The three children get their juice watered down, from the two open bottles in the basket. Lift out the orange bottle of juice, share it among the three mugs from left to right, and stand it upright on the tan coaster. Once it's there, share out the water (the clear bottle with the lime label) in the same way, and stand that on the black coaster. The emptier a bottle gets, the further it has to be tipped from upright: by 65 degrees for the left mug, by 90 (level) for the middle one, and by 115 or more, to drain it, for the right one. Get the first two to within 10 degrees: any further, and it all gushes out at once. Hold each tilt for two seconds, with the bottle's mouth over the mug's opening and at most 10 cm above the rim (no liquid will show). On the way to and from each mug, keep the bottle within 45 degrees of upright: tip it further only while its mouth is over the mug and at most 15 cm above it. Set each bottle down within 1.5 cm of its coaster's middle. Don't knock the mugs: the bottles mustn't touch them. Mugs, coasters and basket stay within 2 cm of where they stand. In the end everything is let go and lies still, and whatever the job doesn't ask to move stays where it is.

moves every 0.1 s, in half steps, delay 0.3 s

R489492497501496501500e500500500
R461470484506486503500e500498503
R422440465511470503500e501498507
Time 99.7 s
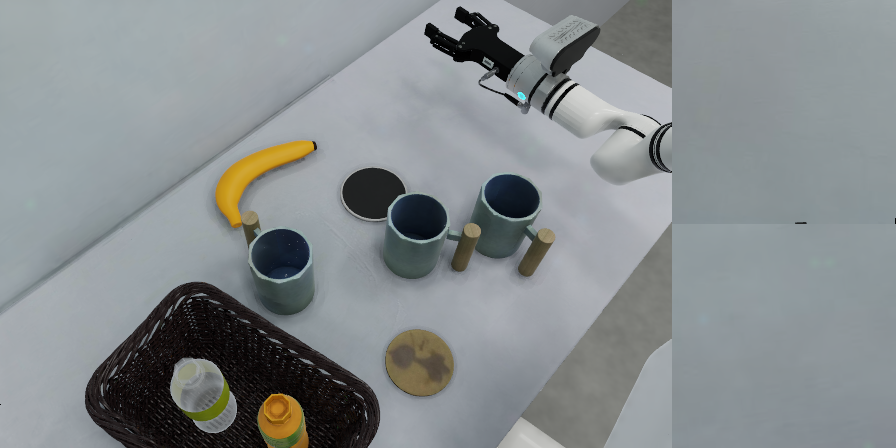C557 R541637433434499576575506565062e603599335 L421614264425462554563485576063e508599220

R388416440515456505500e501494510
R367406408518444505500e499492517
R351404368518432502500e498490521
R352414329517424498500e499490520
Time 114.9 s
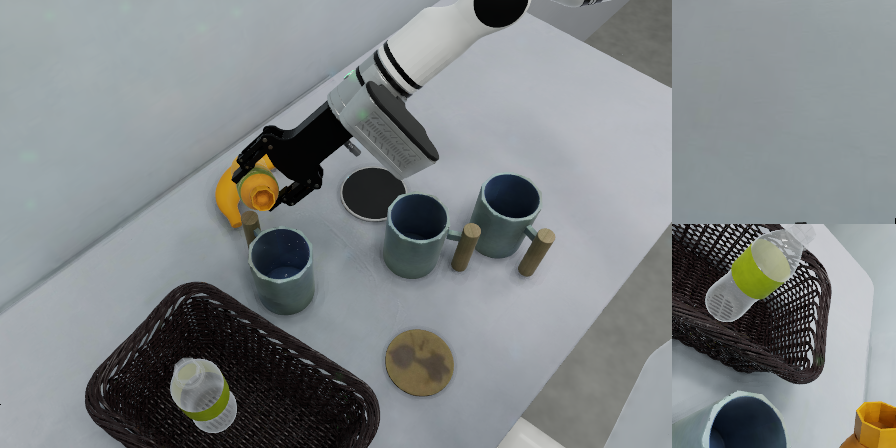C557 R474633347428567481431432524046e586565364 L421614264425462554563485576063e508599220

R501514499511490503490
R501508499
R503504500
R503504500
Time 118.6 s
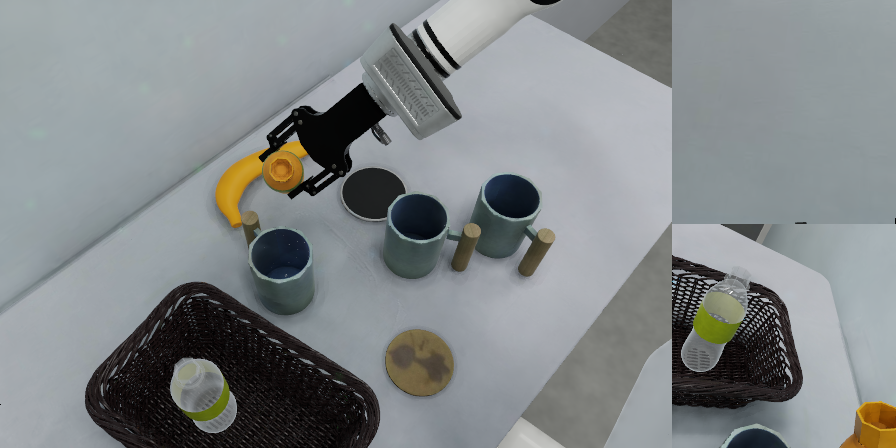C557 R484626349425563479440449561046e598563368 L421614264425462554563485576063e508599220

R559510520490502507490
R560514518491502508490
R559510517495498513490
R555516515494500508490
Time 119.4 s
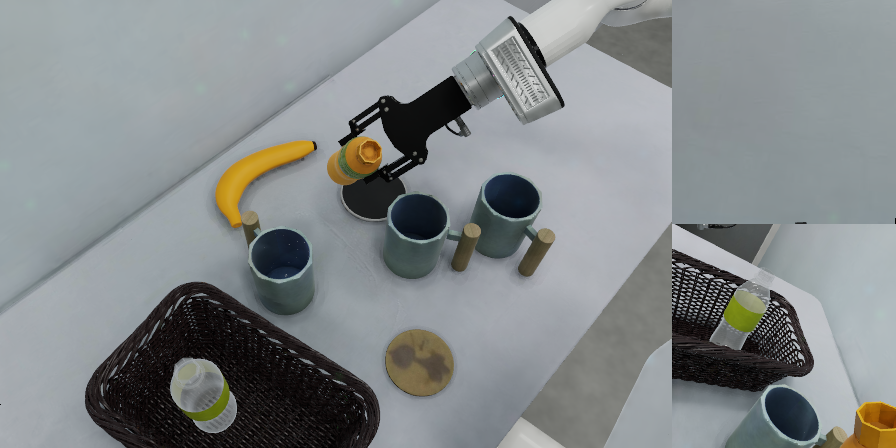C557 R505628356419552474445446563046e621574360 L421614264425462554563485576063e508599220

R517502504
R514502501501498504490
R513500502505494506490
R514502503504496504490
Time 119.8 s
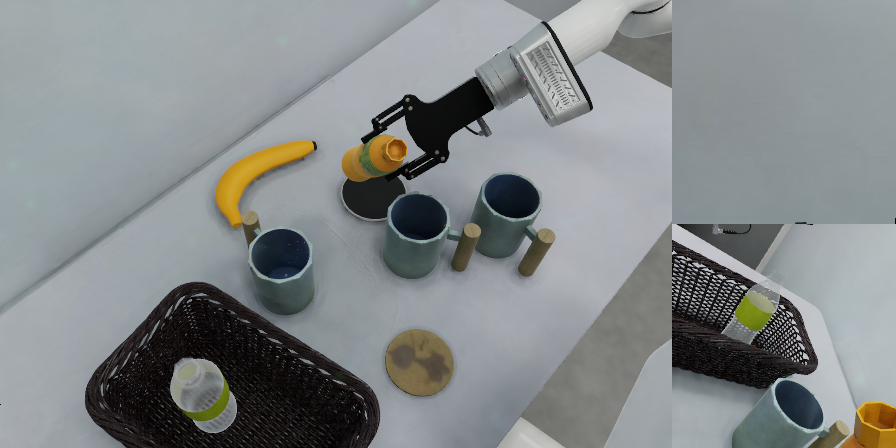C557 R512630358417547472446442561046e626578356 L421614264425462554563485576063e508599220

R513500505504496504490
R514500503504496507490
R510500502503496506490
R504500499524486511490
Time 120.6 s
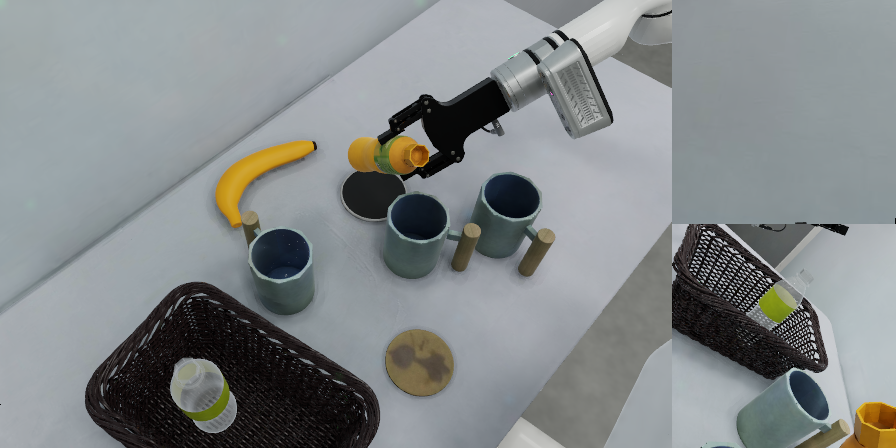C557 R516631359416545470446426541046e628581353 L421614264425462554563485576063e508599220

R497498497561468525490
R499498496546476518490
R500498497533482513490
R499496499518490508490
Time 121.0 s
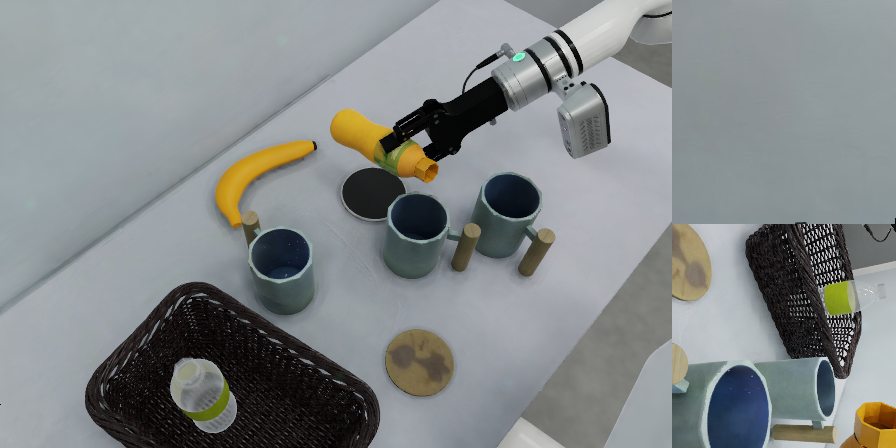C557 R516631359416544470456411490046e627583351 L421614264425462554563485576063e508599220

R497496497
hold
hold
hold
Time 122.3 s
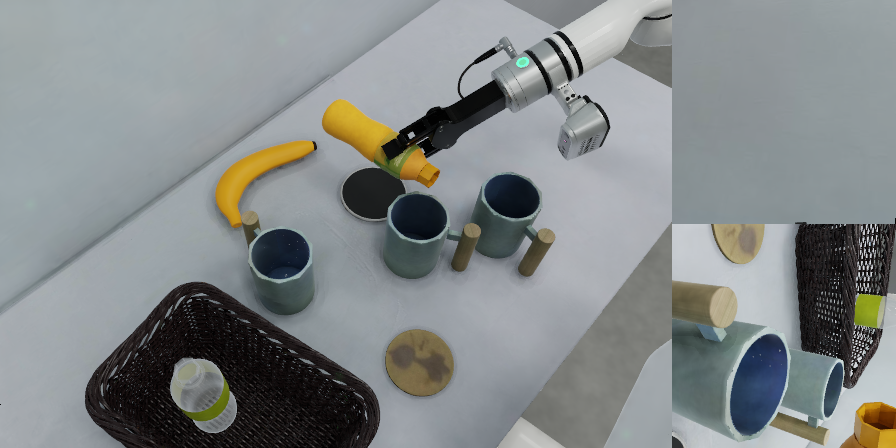C557 R516630359415544470469413462046e627584350 L421614264425462554563485576063e508599220

hold
hold
hold
hold
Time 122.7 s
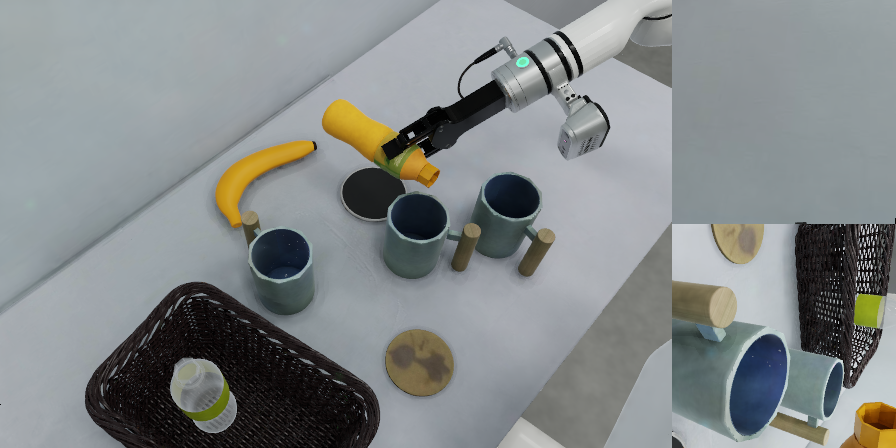C557 R516630358415544470469413462046e627584350 L421614264425462554563485576063e508599220

hold
hold
hold
hold
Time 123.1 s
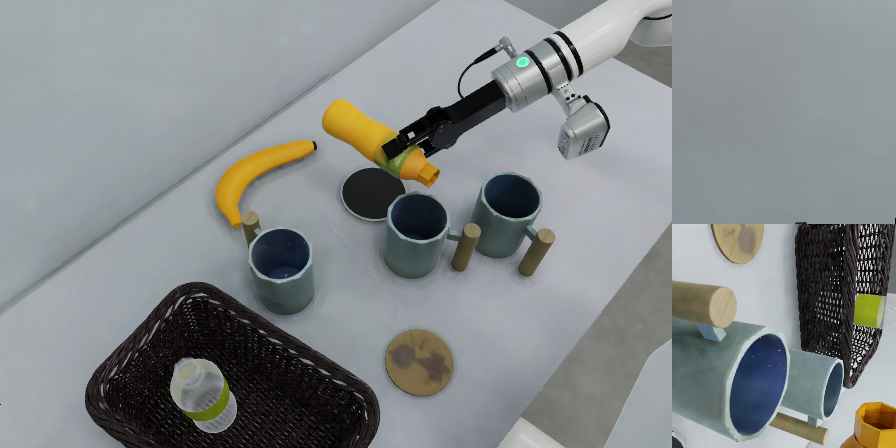C557 R516630358415544470469413462046e627584350 L421614264425462554563485576063e508599220

hold
R500500500485506495490
R500500500471514489490
R501504501456524481490
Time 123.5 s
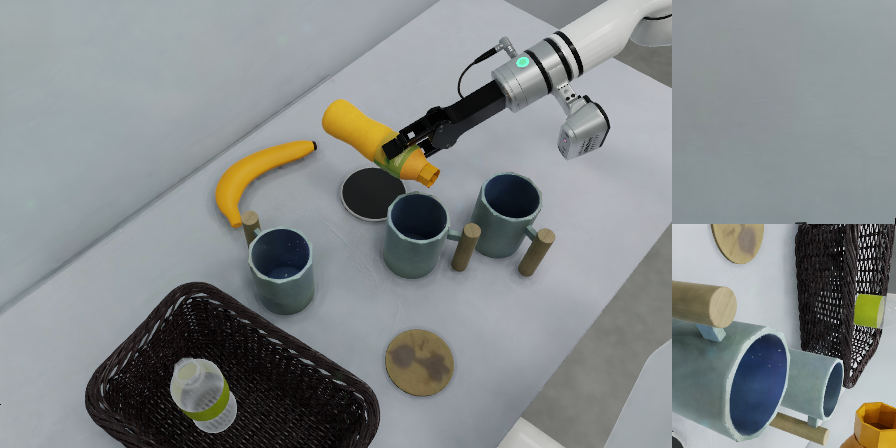C557 R516630358415544470469413462046e627584350 L421614264425462554563485576063e508599220

R501502504444530478490
R501500504435534476490
R501500504428538474490
R501502504436534475490
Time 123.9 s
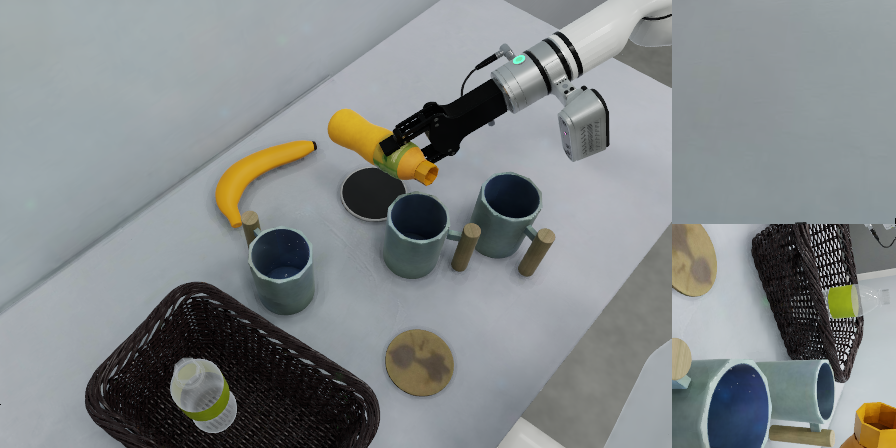C557 R516630358415544470459410486046e627584351 L421614264425462554563485576063e508599220

R501502504447528478490
R516496512464520487490
R533492518476512495490
R557496524480510499490
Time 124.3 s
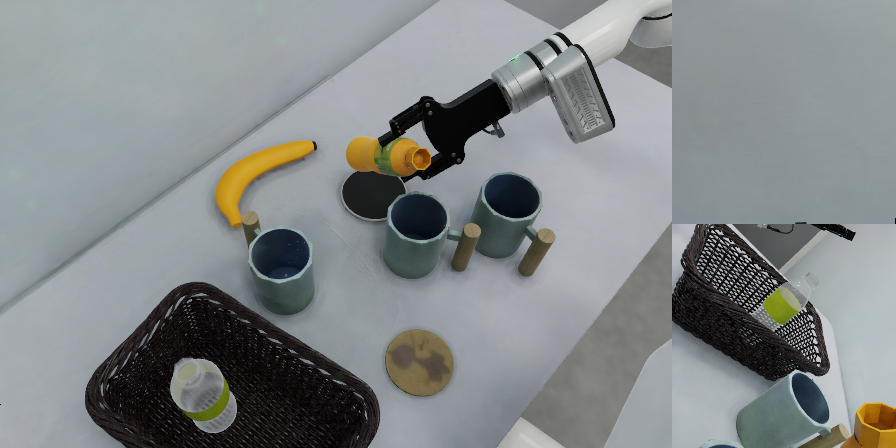C557 R516630358415544469447426542046e628582352 L421614264425462554563485576063e508599220

R568496527484508501490
R577498522489506502490
R574498516493504504490
R553504508494502503490
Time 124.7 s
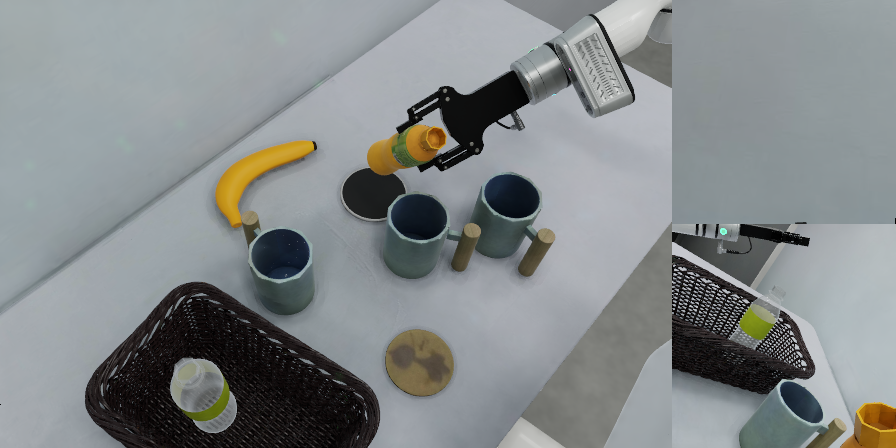C557 R523628361414540469450441563046e631580352 L421614264425462554563485576063e508599220

R544504506498500504490
R541500503503498506490
R540502502501500504490
R532502503
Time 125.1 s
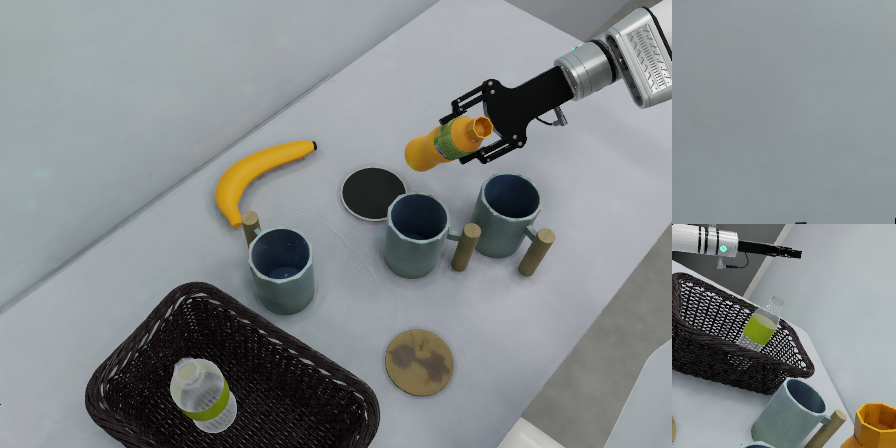C557 R535627363412536468453443567046e637579349 L421614264425462554563485576063e508599220

R520502504501500501490
R517502501506498503490
R517502501506498503490
R517502501506498503490
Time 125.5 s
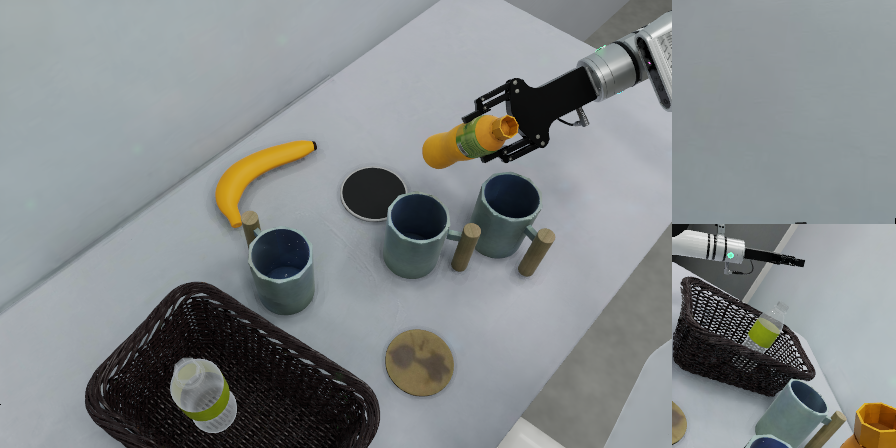C557 R542627363411533468454440566046e639579347 L421614264425462554563485576063e508599220

R517502501506498503490
R517502501504498504490
R517502501504498504490
R508502500526490511490
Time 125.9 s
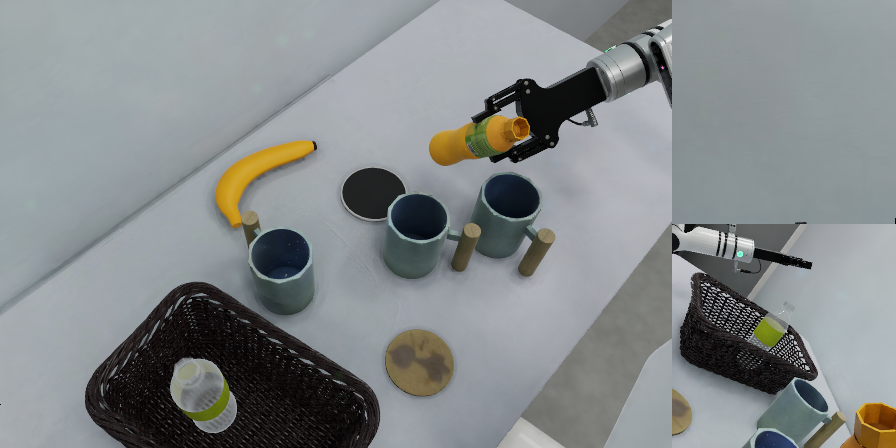C557 R545627363411532468455436562046e639579346 L421614264425462554563485576063e508599220

R503500500549484518490
R501502499564478523490
R503502497577472527490
R502504496578472529490
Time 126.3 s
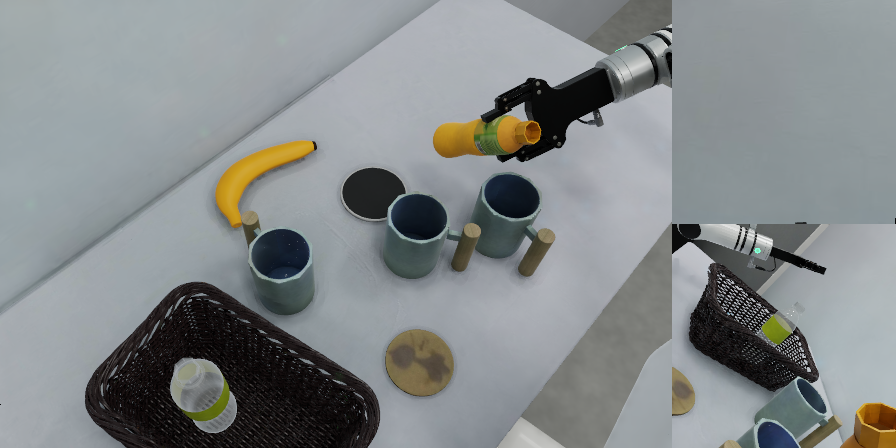C557 R547627364410531468456428553046e640580346 L421614264425462554563485576063e508599220

R499502499578472529490
R499502499578472529490
R499500499579472528490
R500502497572476526490
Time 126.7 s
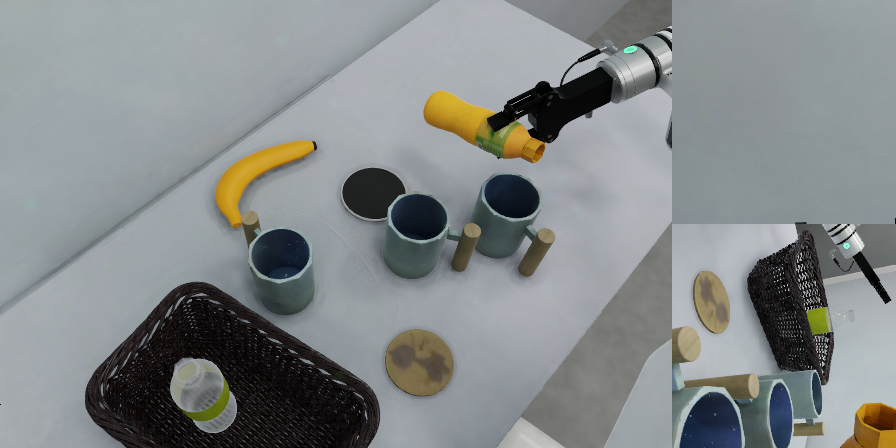C557 R547627364410531468471405491046e638582344 L421614264425462554563485576063e508599220

R500500497565476524490
R502504496549482518490
R499502499536486513490
R500502497520492507490
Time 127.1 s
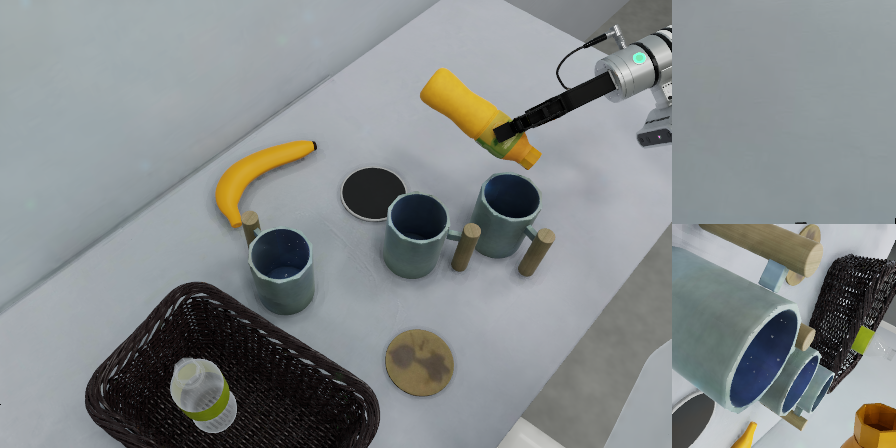C557 R547627364410531468497423436046e637584343 L421614264425462554563485576063e508599220

hold
hold
hold
hold
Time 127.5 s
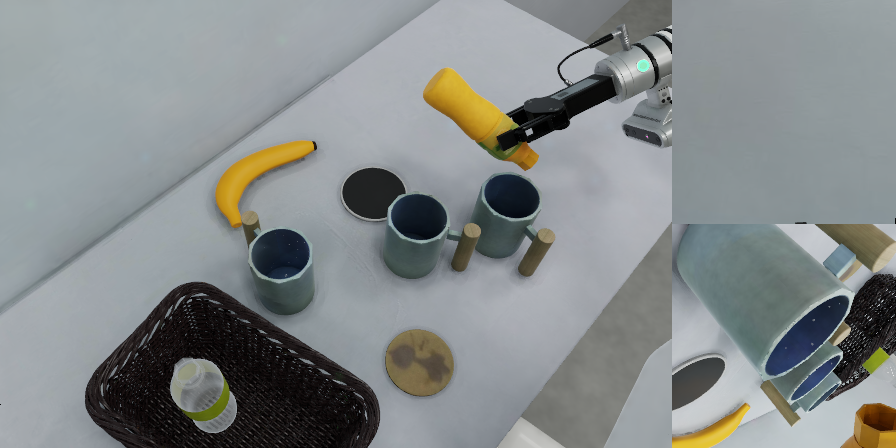C557 R547627364410531468508439421046e636585343 L421614264425462554563485576063e508599220

hold
hold
hold
hold
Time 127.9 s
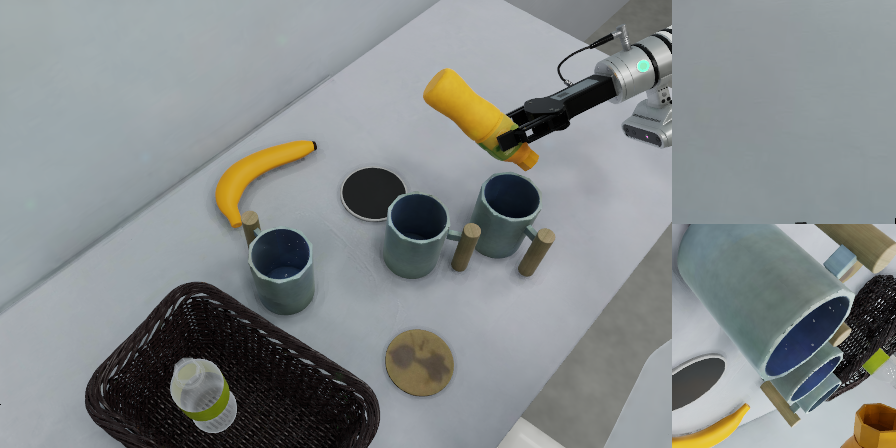C557 R547627364411531468508440421046e636585343 L421614264425462554563485576063e508599220

hold
hold
hold
hold
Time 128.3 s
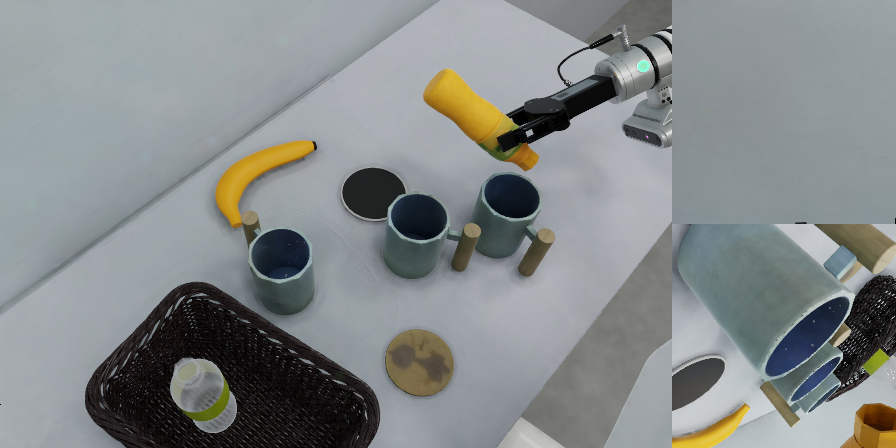C557 R547627363411531468508440421046e636585343 L421614264425462554563485576063e508599220

hold
hold
hold
hold
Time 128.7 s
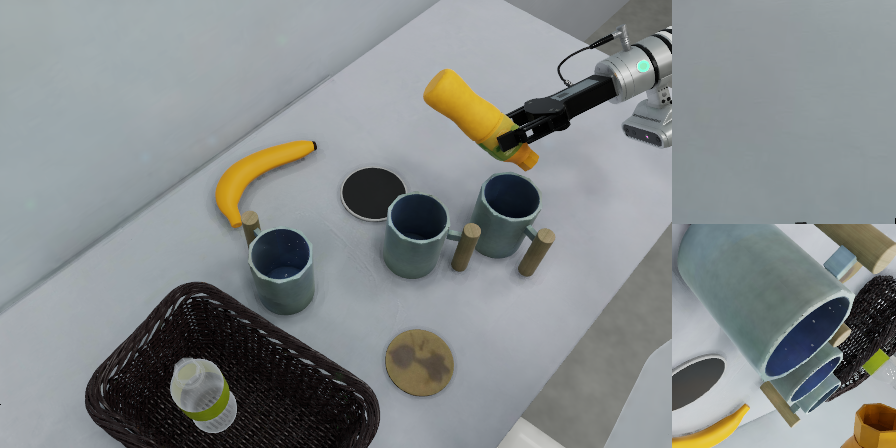C557 R547627363411531468508440421046e636585343 L421614264425462554563485576063e508599220

hold
hold
hold
hold
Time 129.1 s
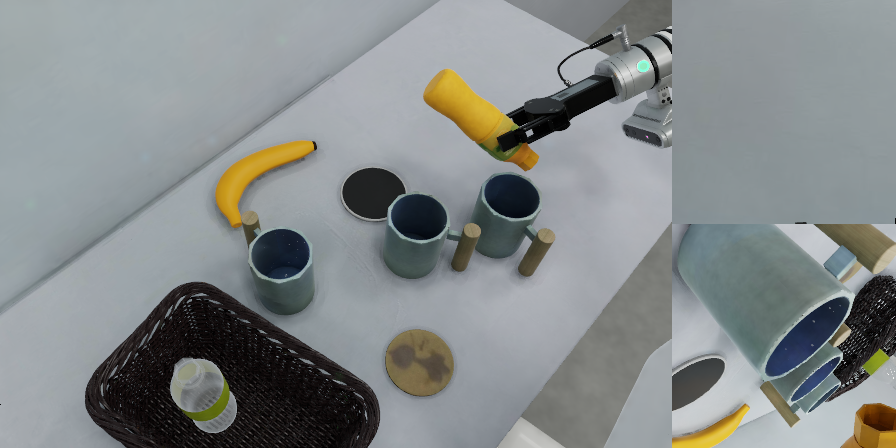C557 R547627363411531468508440421046e636585343 L421614264425462554563485576063e508599220

hold
R500500500485506495490
R500500500468512489490
R500500503451518482490
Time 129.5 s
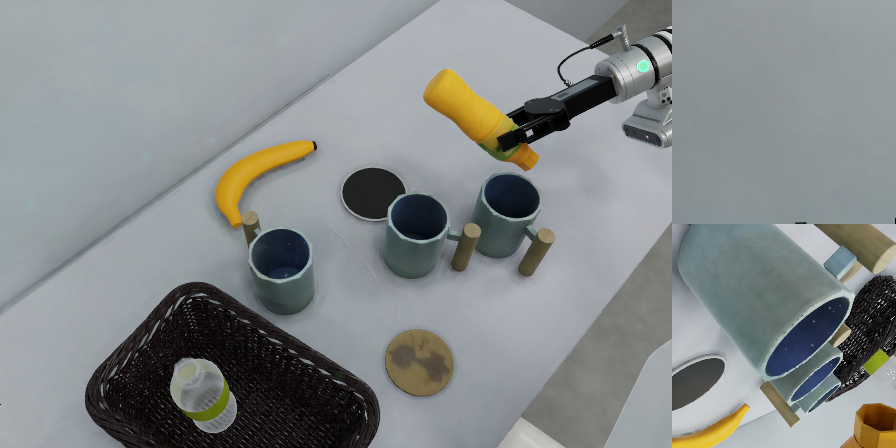C557 R547627363411531468508440421046e636585343 L421614264425462554563485576063e508599220

R500498503442520478490
R501498504430524474490
R501498504423528473490
R501498504422528471490
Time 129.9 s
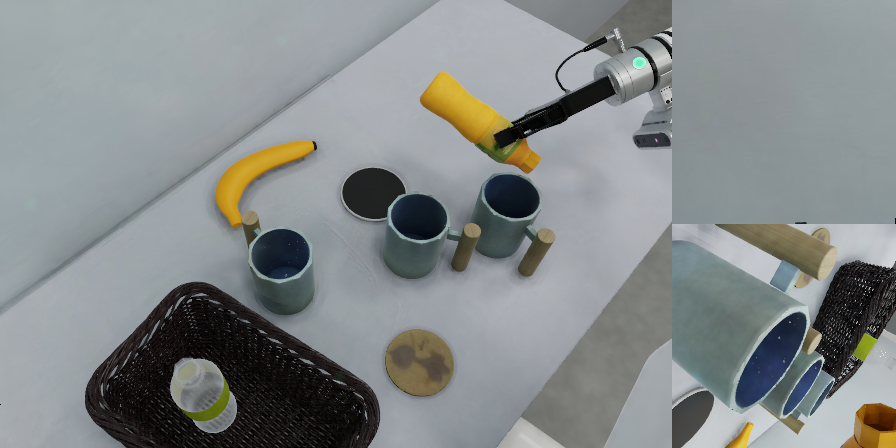C557 R547628363411531467494419441046e637584343 L421614264425462554563485576063e508599220

R503498506423528470490
R503498506423528470490
R501498504422528471490
R503500503433524474490
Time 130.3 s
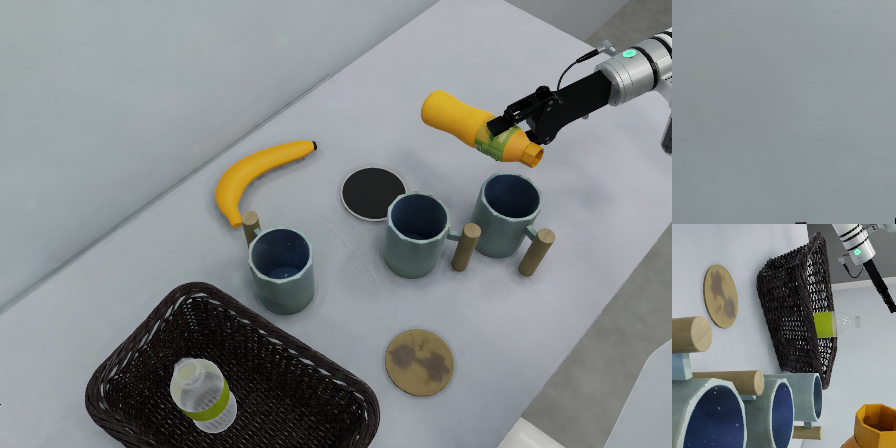C557 R547628363411531467468405499046e638583344 L421614264425462554563485576063e508599220

R503500506443520479490
R498482489457514483490
R494466473467510484490
R491454451474504486490
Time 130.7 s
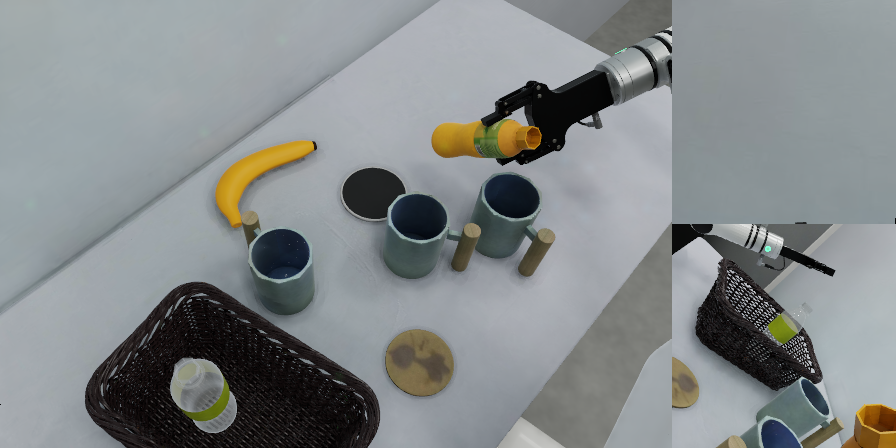C557 R547628363411531467456428553046e640580345 L421614264425462554563485576063e508599220

R491456440475502485490
R487464433478502485490
R486478434481502485490
R488488446485500489490e515492489
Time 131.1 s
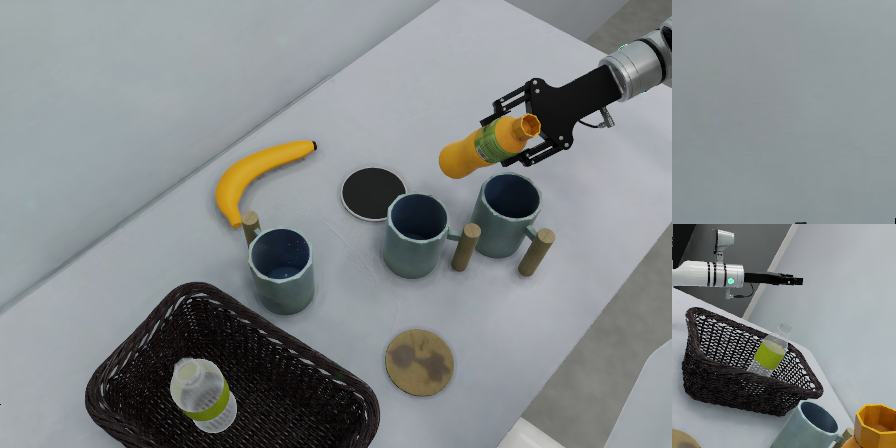C557 R545621356412533465452450572046e645577344 L421614264425462554563485576063e508599220

R485494446488498490490e506500492
R477500440486500488490
R477500437488498490490
R476512441488498490490
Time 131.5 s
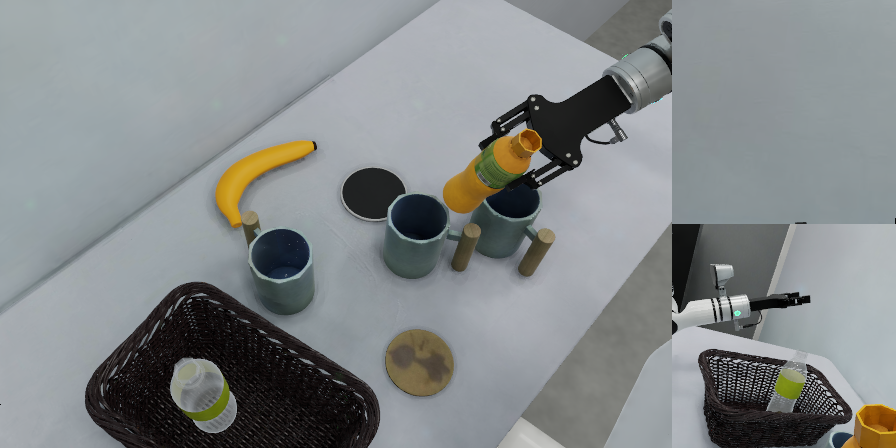C557 R542617343415536460449466579046e650573342 L421614264425462554563485576063e508599220

R474522442489500488490
R473522444489500491490
R471526448489498491490
R468536450491498490490
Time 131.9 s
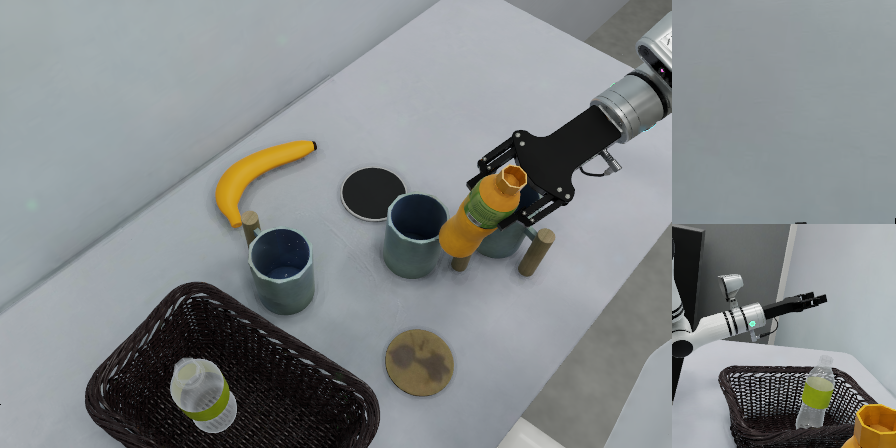C557 R538618332418538457446477581046e650573341 L421614264425462554563485576063e508599220

R470536452493498493490
R471540456493498493490
R471548459493498493490
R473544471495500494490
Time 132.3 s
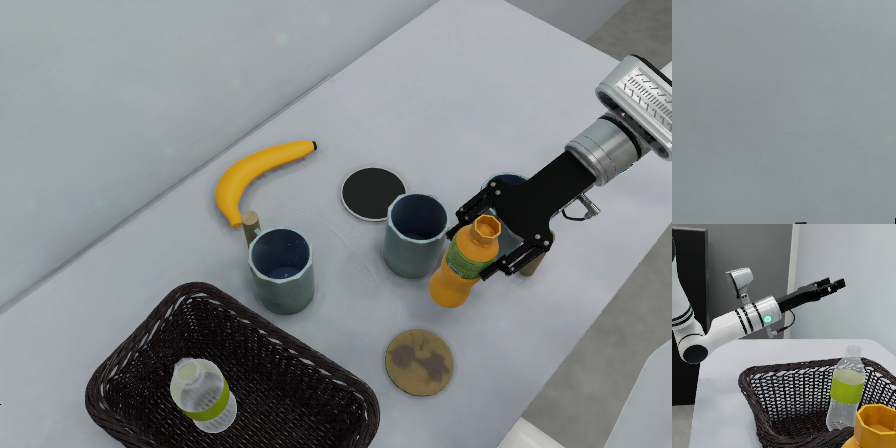C557 R533625321422542453444489582046e646576343 L421614264425462554563485576063e508599220

R477542475495500494490
R480542481
R484540482497500497490
R489522491
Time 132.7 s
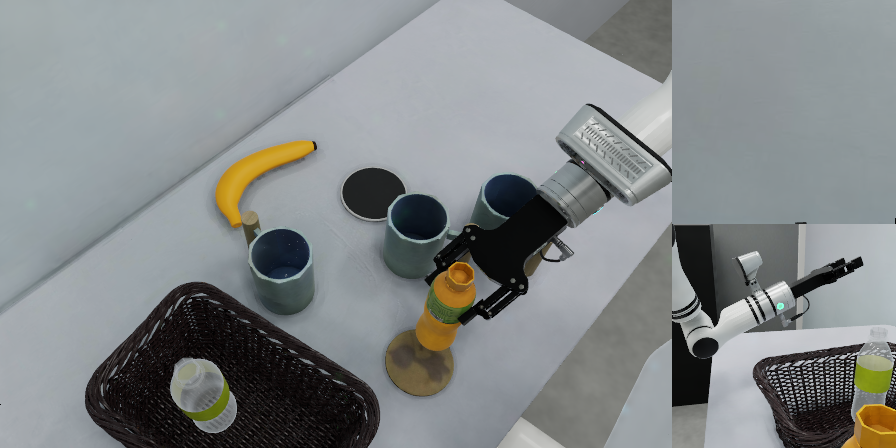C557 R528634312425543450442496582046e640582344 L421614264425462554563485576063e508599220

R494518497
R497522500
R499524501
R500516500
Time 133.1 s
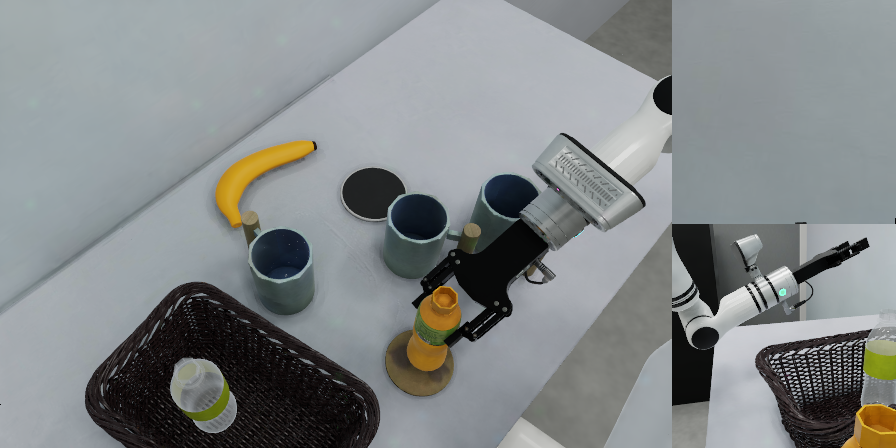C557 R525642309427544449442498581046e635586342 L421614264425462554563485576063e508599220

R499512501
R499514501
R499516501
R499512501
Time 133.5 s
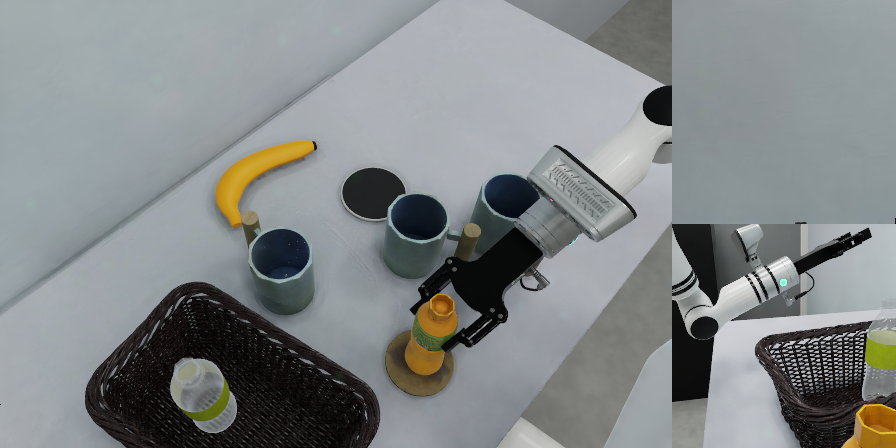C557 R525646309427544449442498581046e634588341 L421614264425462554563485576063e508599220

R499510501
R499504501
R500504503
R500504503
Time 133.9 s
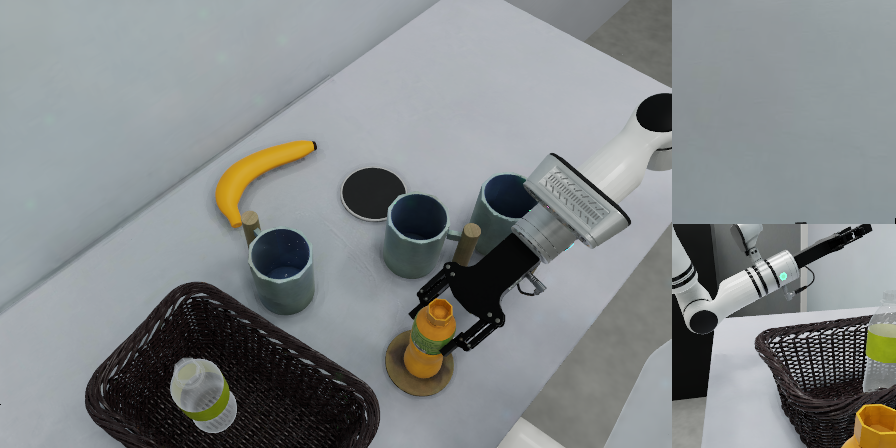C557 R525648309427544449442498581046e633589340 L421614264425462554563485576063e508599220

R501504501
R501504501
R501504501
R501504501
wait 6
R501502501501500499517
R501502501501500499517
R501502501501500499515
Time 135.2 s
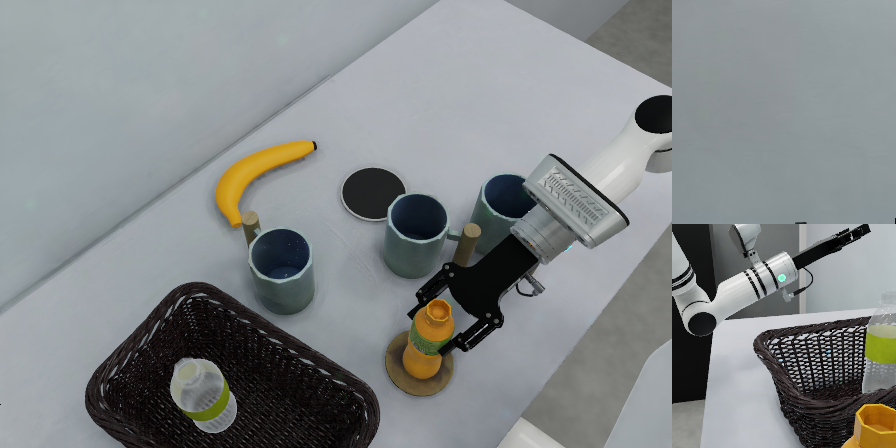C557 R525648309426544449442499582046e633590339 L421614264425462554563485576063e508599220

R499494499
R499494499
hold
hold
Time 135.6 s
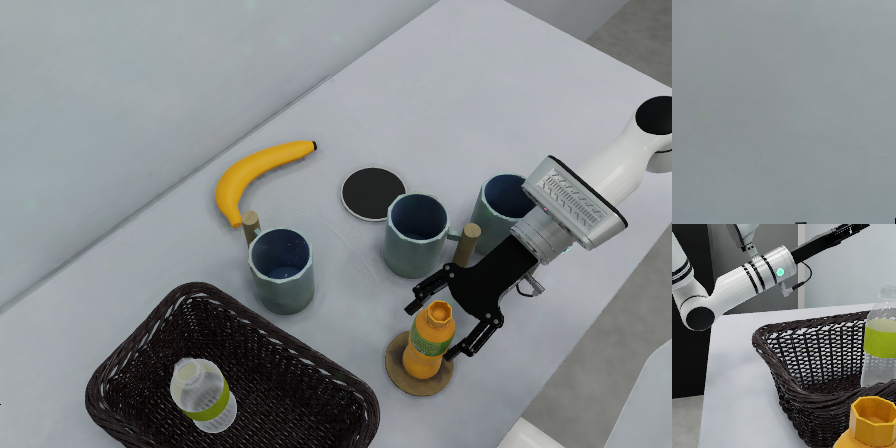C557 R525649309426545449443498582061e633589339 L421614264425462554563485576063e508599220

R506494503
R510490507
R519482515
R525476518
R533470524
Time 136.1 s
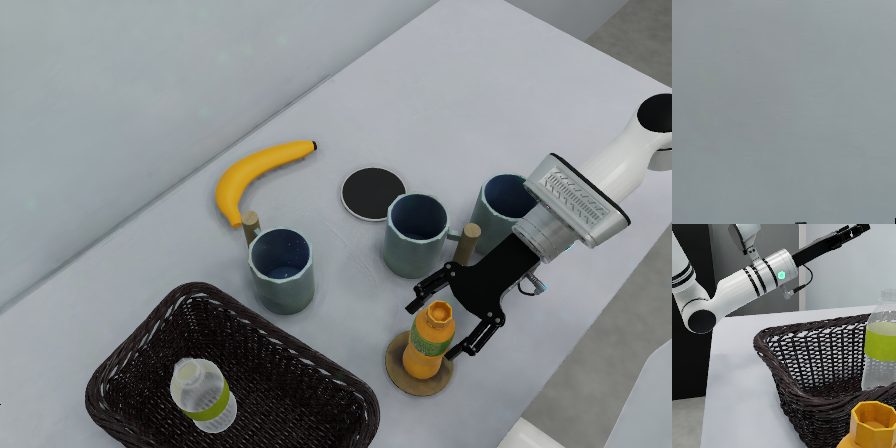C557 R526648309427545449442499582061e634589340 L421614264425462554563485576063e508599220

R540466529
R537452526
R532440520
R525434515
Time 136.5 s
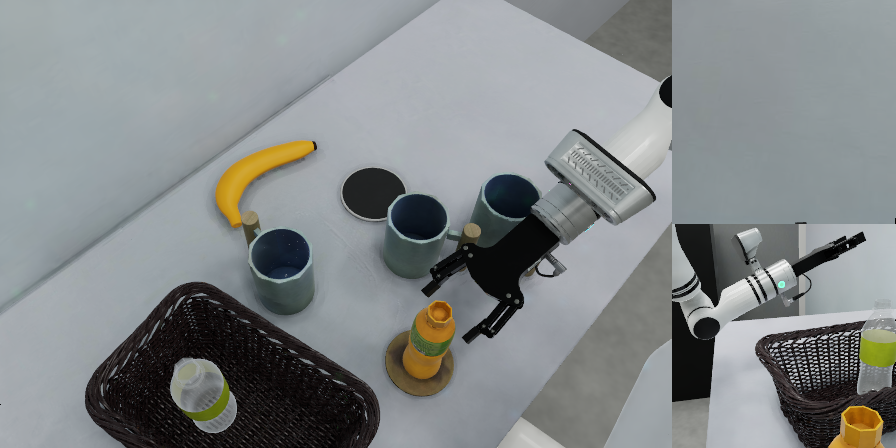C557 R531643313426544449442499582061e638584341 L421614264425462554563485576063e508599220

R521436514
R512464508
R506492503
hold
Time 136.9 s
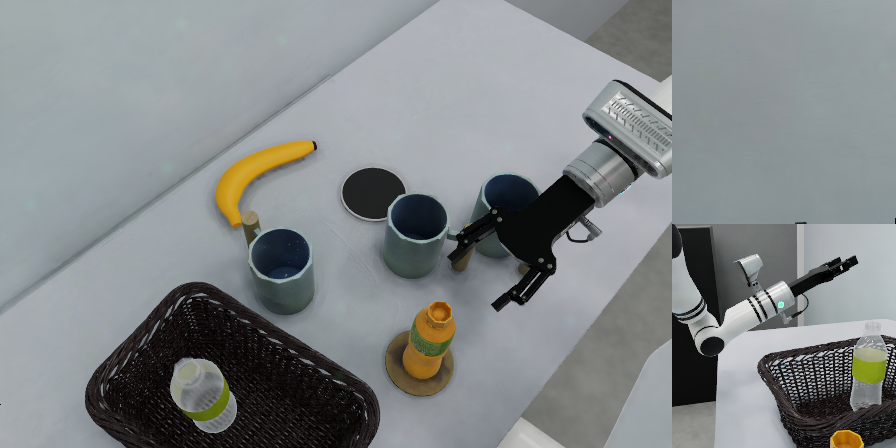C557 R536630317426544449443499582061e645577344 L421614264425462554563485576063e508599220

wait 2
R499500499e497500503
R486494494496498501500e488502511
R468486486494496503500e473502524
R451480479493494504500e459502538
